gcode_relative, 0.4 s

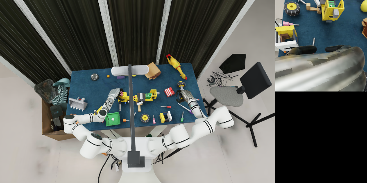R 373 -336 169, 16 69 -71, 99 -7 15, 20, tips -5 92 119, -20 111 146, -18 82 83, -33 77 73, -53 77 67. L 442 94 106, 1 -69 -73, 100 1 1, 45, tips -4 87 143, 13 127 161, 19 77 104, 39 77 99, 54 76 80. Camera -154 7 1356, 45 -3 -89, -6 -100 0

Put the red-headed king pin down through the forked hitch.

T1 G91 G1 X0.0 Y0.0 Z0.0 A0.0 B0.0 C0.0 S25.0
T2 G91 G1 X-0.2 Y-0.7 Z-2.1 A0.0 B0.1 C-0.1 S0.0
